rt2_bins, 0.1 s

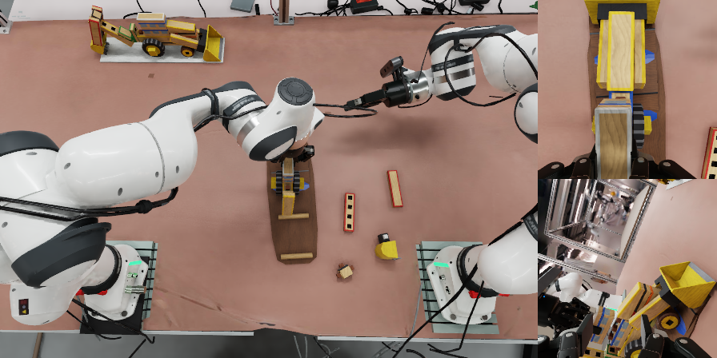R 475 -193 181, -22 97 -12, 35 -4 -94, 53. L 292 -5 176, -3 1 -100, -1 -100 -1, 32. Camera -49 27 1057, 31 3 -95, 0 -100 -3

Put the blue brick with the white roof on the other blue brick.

0 128 128 128 128 128 128 104 128 128 128 128 128 128 255
